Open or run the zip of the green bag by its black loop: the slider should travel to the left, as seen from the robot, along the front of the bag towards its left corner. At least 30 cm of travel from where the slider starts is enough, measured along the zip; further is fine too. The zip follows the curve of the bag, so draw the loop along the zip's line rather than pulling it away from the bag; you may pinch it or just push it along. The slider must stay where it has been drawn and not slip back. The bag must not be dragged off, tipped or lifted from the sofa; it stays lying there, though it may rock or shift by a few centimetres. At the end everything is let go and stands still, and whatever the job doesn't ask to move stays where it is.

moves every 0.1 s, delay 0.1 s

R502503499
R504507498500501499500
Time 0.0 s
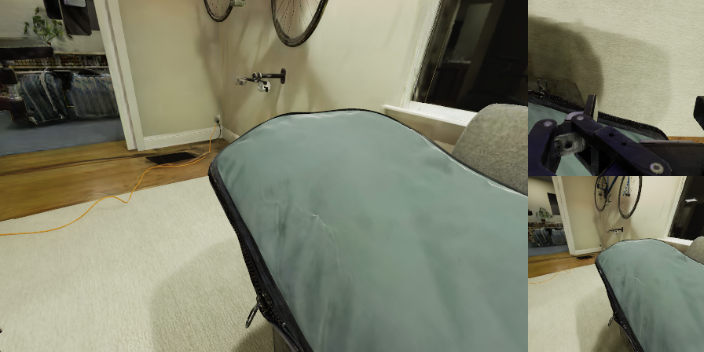C526 R446499333488599512432483572088e373414238

R512520495500502497500
R518531493501503496500
R525545490501504495500
R529552489501505494500
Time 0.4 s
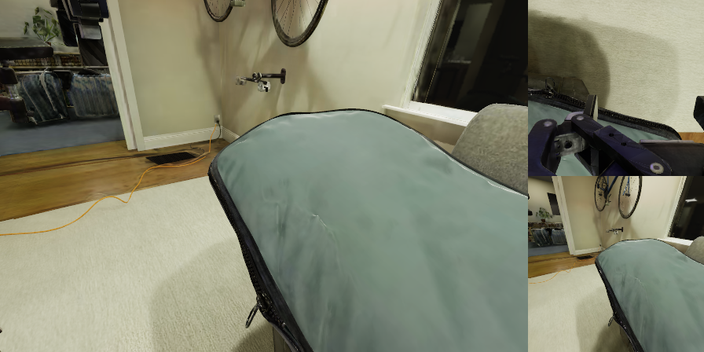C526 R451508330492599513435485574088e374413239

R532557488501506493500
R532559489501506492500
R533558489501505492500
R532558490501505492500
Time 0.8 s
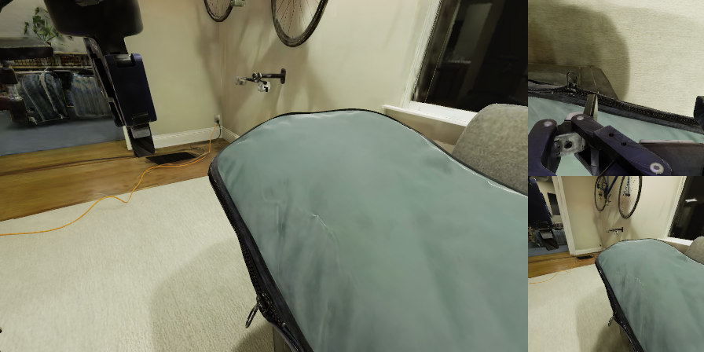C526 R464531325502599514440490580088e383411248

R533559491501506493500
R532560491501506493500
R532560493501506493500
R531559494502506492500
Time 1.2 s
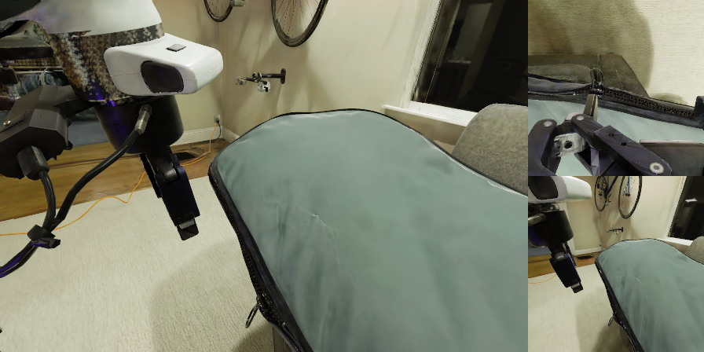C526 R478559320515598514448495585088e406414266

R531558497502505492500
R529559498501505493500
R526553501501505494500
R523548502501505494500
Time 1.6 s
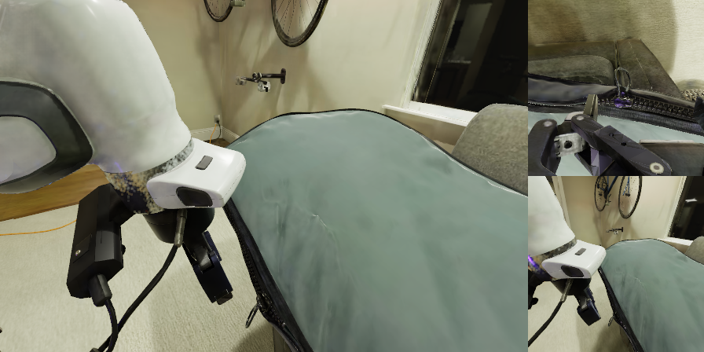C526 R488580318524596514454499589088e428425279

R516536505502503495500
R512528505501502497500
R508515504
R505508504500501499500
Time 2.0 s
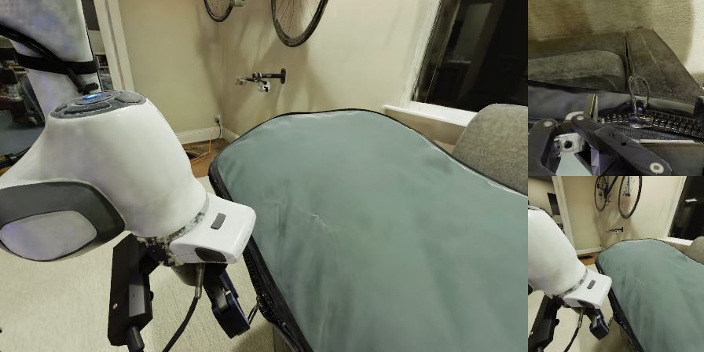C526 R494595319530594514457500590088e443439286

R502502502
hold
hold
hold
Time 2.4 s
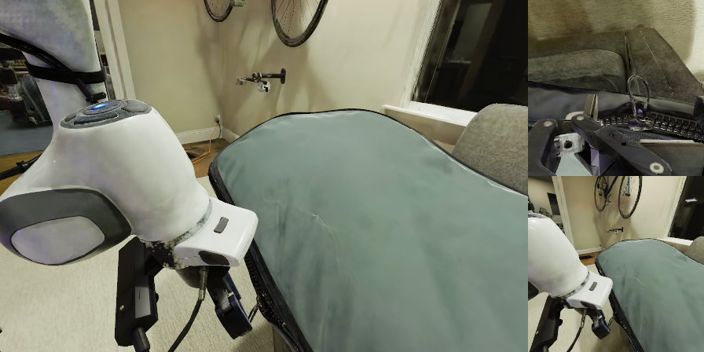C526 R495596320531594514458501591088e444441287

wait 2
R501502500
R502504501
R505512502
R508518504
R509523504
R510523504
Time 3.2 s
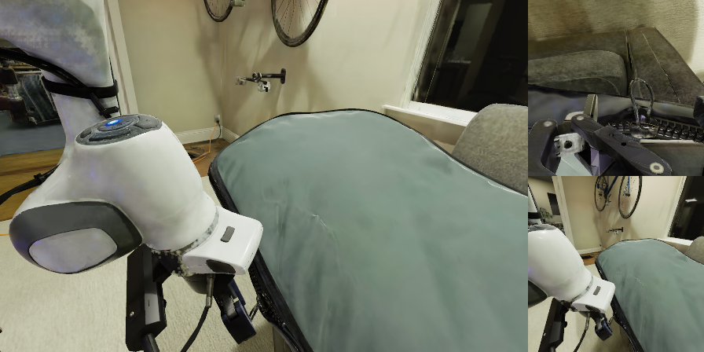C526 R497602321531594513459501591088e448446289

R508520504500500500460
R507518504501500500460
R503511505501499500460
R501506505500499499466
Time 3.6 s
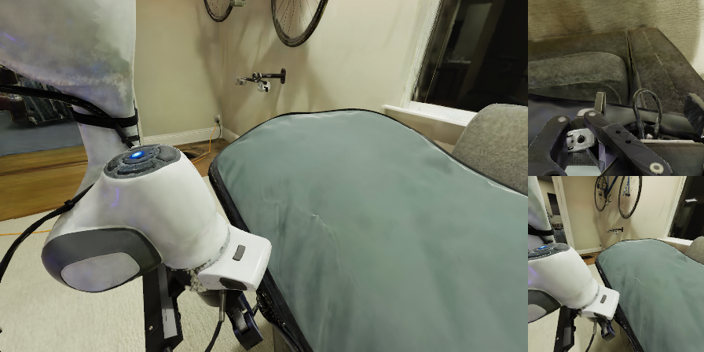C526 R500609322531594513458501591069e451453291

R496498512500500500476
R492495518500500500487
R487492527
R486490532
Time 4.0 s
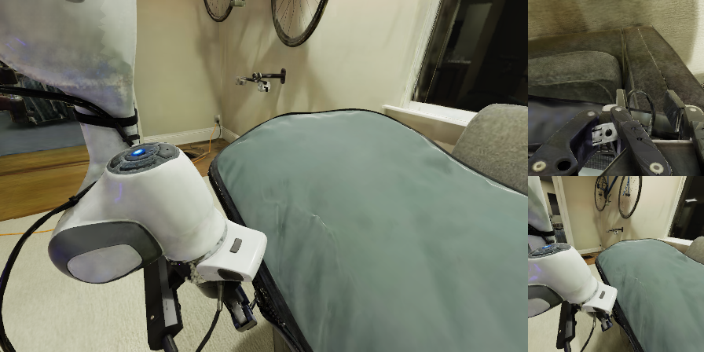C526 R498608327531594514458501591040e449453295

R483488539
R482487541
R482487541
R482488540
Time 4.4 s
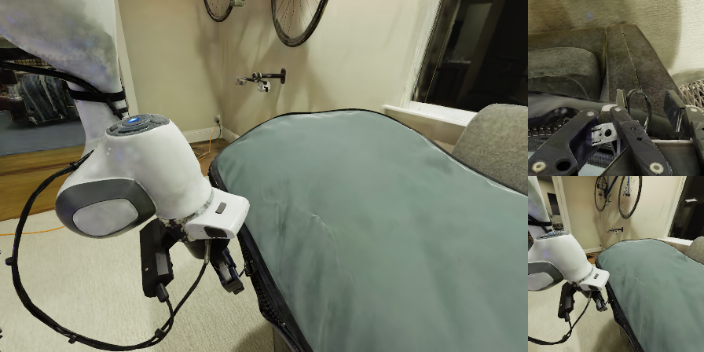C526 R491604342531594514458500591040e437450305

R482488540
R482488540
R482488540
R483488540
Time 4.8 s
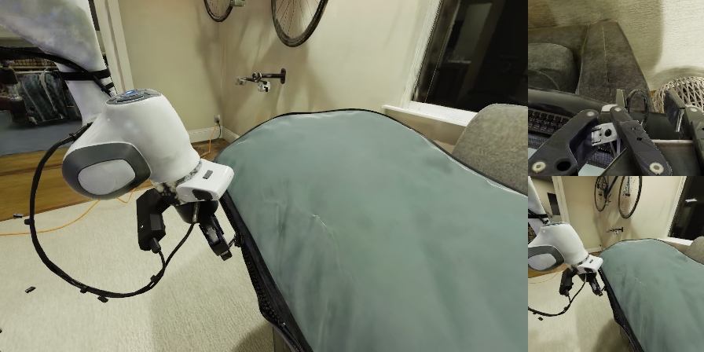C526 R483599359531594514458500591040e421448315

R483488540
R483488539
R483489539
R484489539
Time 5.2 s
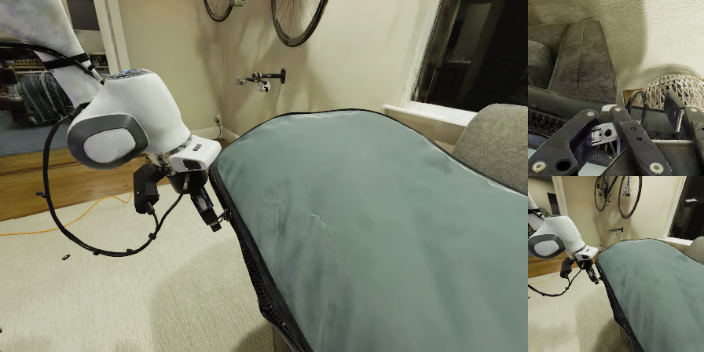C526 R474593377531594514458500591040e401449322

R484489539
R485489539
R486490537
R488490535
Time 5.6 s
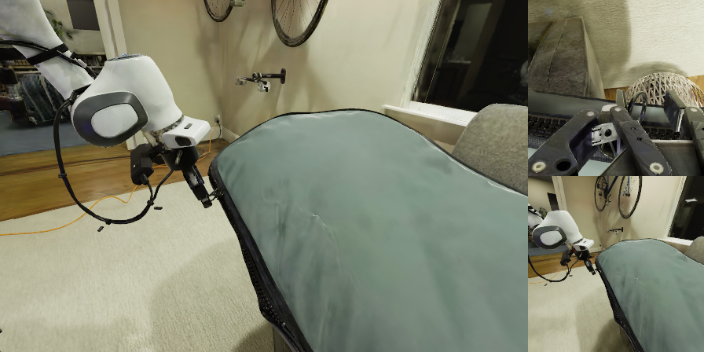C526 R468589391531594514458500591040e389452325

R491492527
R494494521
R498497511
R500499506
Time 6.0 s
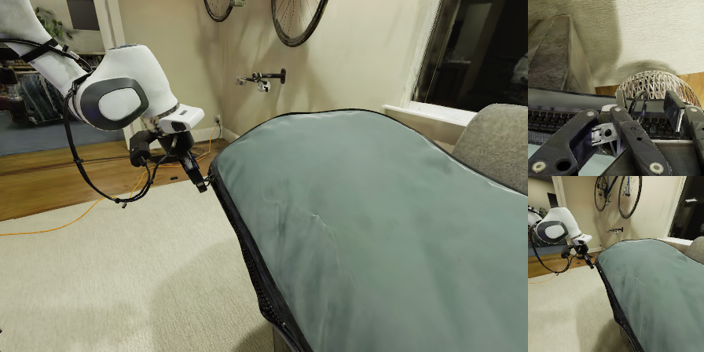C526 R463586402531594514458500591040e383454326

R501500501
hold
hold
R502501499
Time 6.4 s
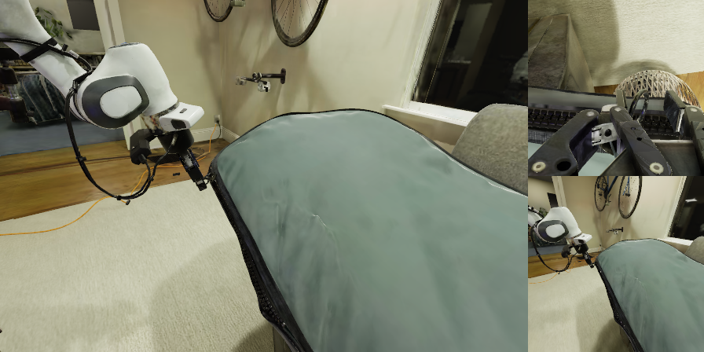C526 R463585403531594514458500591040e382455326

R502501499
hold
hold
R499499499500500500540
R498497499500500500540
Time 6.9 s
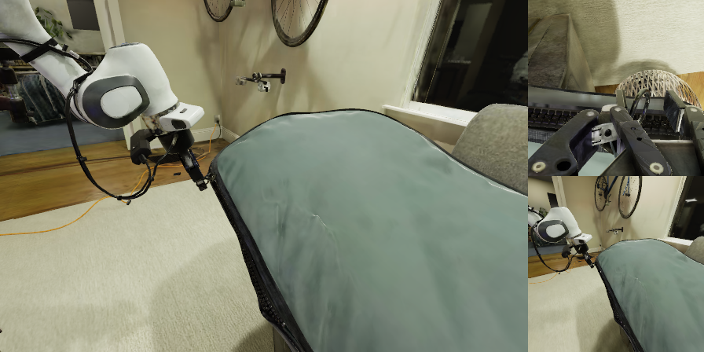C526 R463585403531594514458501591042e382455326

R493489497500500500540
R489483494500500500535
R483475491500500500525
R481472489499500500515
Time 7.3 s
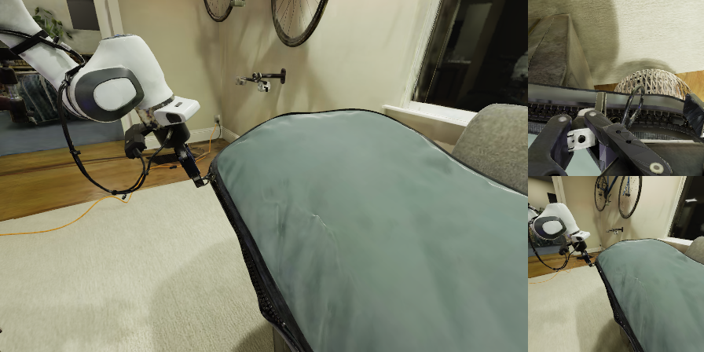C526 R459579402531594515458500591083e379450323

R480471488499500500505
R480472488
R487481491
R492489493
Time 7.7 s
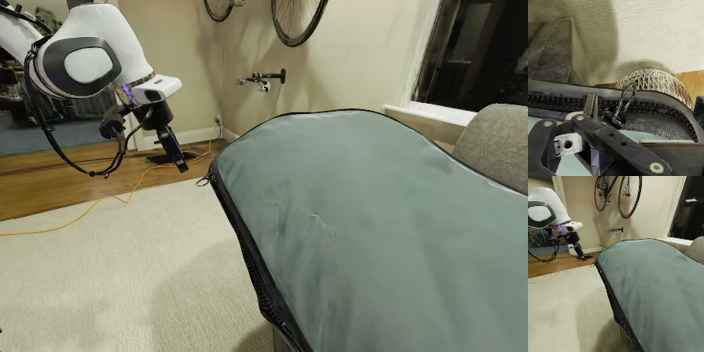C526 R452569399531594514458500591088e373443317

R498497497
R500500498
hold
hold
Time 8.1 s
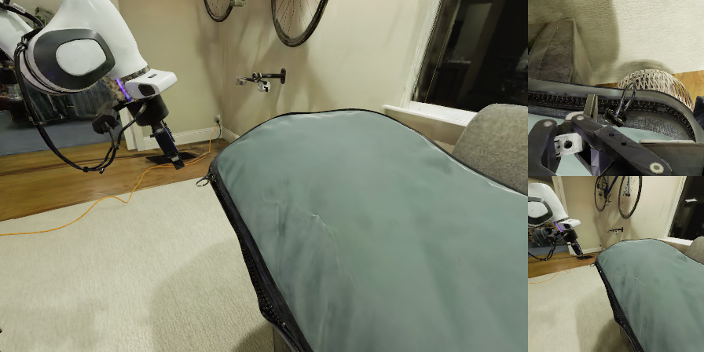C526 R451567398531594514458501591088e372441315

hold
hold
hold
hold
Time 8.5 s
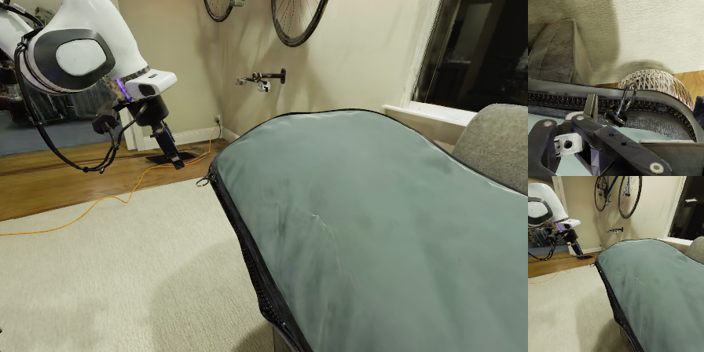C526 R451568398531594514458501591088e372441315

hold
hold
hold
hold
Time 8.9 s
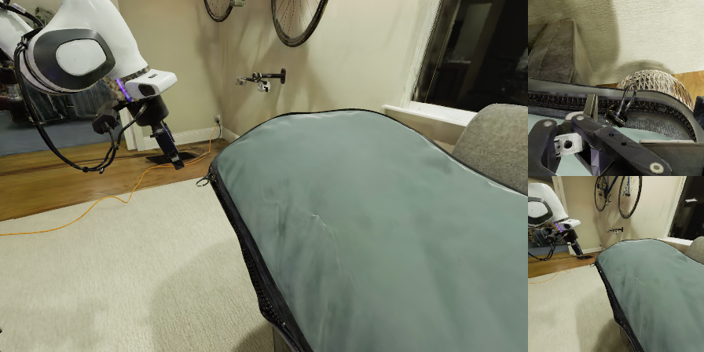C526 R451568398531594514458501591088e372441315

hold
hold
hold
hold
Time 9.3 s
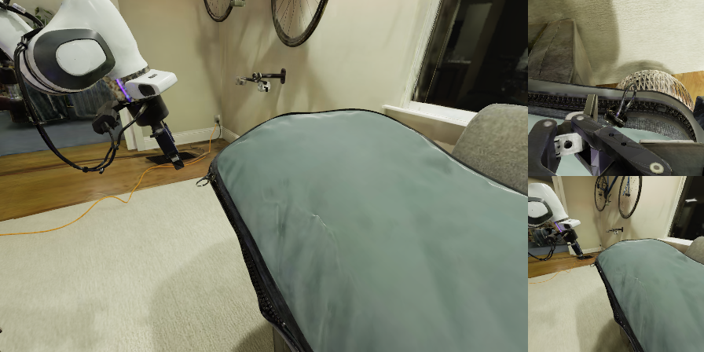C526 R451568398531594514458501591088e372441315

done
